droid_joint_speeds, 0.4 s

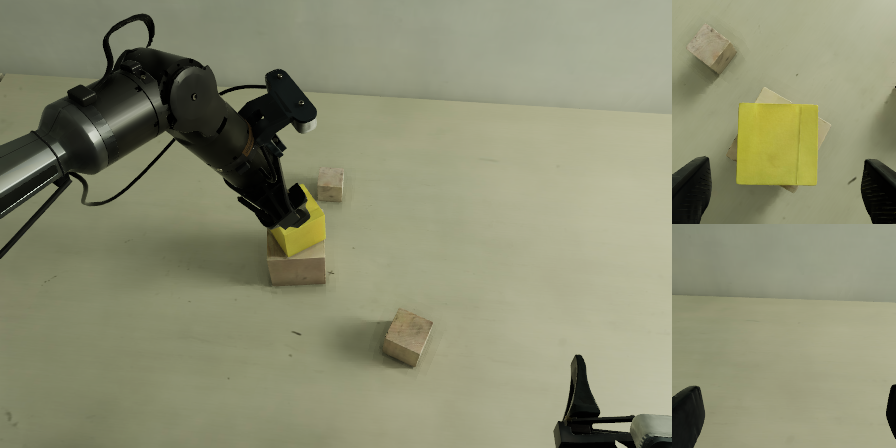R joints 3 1 -1 -10 18 5, 179 -312 200, 98 -3 -22, -2 -100 8, 100. L joints -30 103 -86 -13 57 30, 362 62 196, 25 -31 -92, -79 -61 0, 83. Camera -11 -45 702, 55 6 -83, 11 -99 0

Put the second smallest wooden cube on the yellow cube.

[0.00, 0.00, 0.00, 0.00, 0.00, 0.00, 0.00, -0.47, -0.19, 0.49, 0.35, -0.72, -0.91, 0.18]
